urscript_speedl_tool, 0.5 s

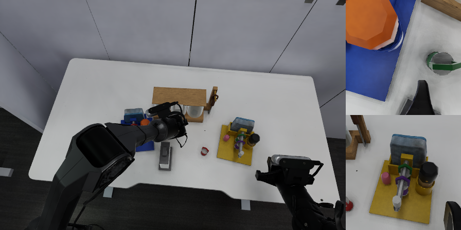R 299 630 145, 5 65 76, 100 1 -7, 12. L -26 773 297, -13 94 31, 92 0 40, 49. Camera 858, 0 91 42, 100 0 0

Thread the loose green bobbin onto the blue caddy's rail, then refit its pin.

speedl(in_tool([0.000, 0.000, 0.000, 0.00, 0.00, 0.00]), a=5) # right
rq_move(242) # right
speedl(in_tool([0.004, -0.005, 0.043, 0.03, 0.01, -0.05]), a=5) # left
rq_move(127) # left
